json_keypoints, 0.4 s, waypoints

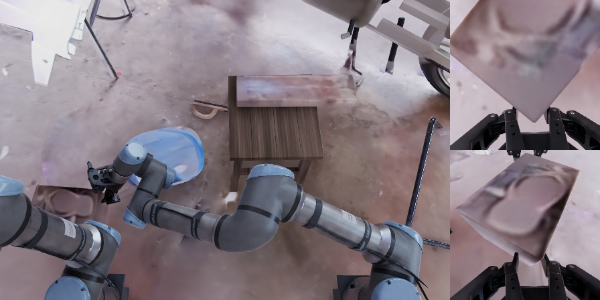R 356 473 177, -22 56 -80, 90 43 6, 42. L 242 711 184, 8 -10 -99, -80 -60 -1, 43. Camera 0 3 1381, 41 1 -91, 1 -100 -1
{"right": {"points": [382.1, 405.8, 272.8, 328.4, 459.9, 175.1, 383.9, 486.6, 178.9]}, "left": {"points": [232.3, 722.7, 303.1, 217.2, 692.3, 183.8, 267.3, 730.0, 184.3]}}

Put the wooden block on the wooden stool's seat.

{"right": {"points": [404.8, 371.5, 373.2, 368.4, 435.4, 277.7, 388.1, 445.2, 279.4]}, "left": {"points": [256.1, 681.1, 392.6, 258.0, 660.6, 273.8, 276.1, 674.6, 273.9]}}
